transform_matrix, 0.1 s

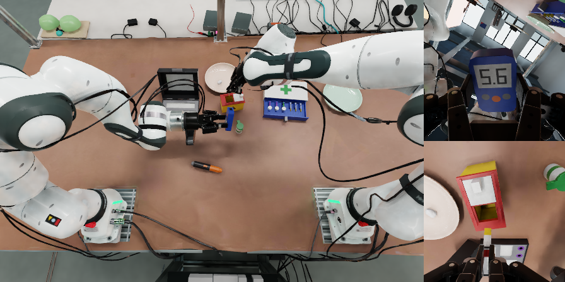R 503 -32 169, 1 44 -90, -100 4 1, 10. L 331 -8 197, -2 -100 0, 87 -2 -50, 56. Camera -11 32 940, 33 2 -95, -1 -100 -3
right matrix: -0.036 -0.999 0.007 0.503 -0.899 0.036 0.436 -0.032 -0.436 0.010 -0.900 0.169; gripper: 0.010
left matrix: -0.497 0.867 -0.016 0.331 0.006 -0.015 -1.000 -0.008 -0.867 -0.497 0.002 0.197; gripper: 0.056

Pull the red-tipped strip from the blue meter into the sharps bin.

right matrix: -0.018 -1.000 0.010 0.508 -0.905 0.021 0.425 -0.029 -0.425 -0.001 -0.905 0.160; gripper: 0.000
left matrix: -0.498 0.867 -0.016 0.331 0.006 -0.014 -1.000 -0.008 -0.867 -0.498 0.002 0.198; gripper: 0.014
